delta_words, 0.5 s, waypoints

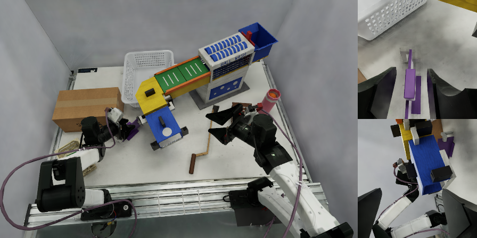R 115 679 385, -67 26 69, 19 96 -19, 83. L -235 835 473, 62 26 74, 76 1 -65, 42. Camera 932, -1 86 51, 100 1 0

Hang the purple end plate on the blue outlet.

R right 1 tipaway 0 open 1 L down 1 tipnear 1 ccw 1 tipright 1 close 42
